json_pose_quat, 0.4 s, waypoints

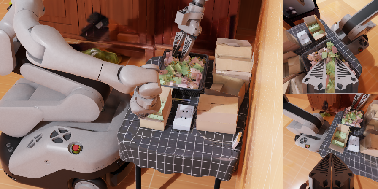R 450 -271 142, -18 47 -87, 93 36 0, 0. L 497 164 129, -23 -36 -91, -84 54 0, 38. Base. Camera 770 -1506 1262, -20 75 -63, 97 25 0
{"right": {"position": [0.450, -0.271, 0.142], "rotation": [0.214, -0.546, -0.796, -0.147], "gripper": 0.000}, "left": {"position": [0.497, 0.164, 0.129], "rotation": [0.190, 0.469, -0.856, 0.104], "gripper": 0.038}, "base": [0.000, 0.000, 0.000]}

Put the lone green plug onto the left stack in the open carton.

{"right": {"rotation": [0.216, -0.546, -0.796, -0.143]}, "left": {"rotation": [0.191, 0.470, -0.856, 0.102]}, "base": [0.020, 0.001, 0.001]}
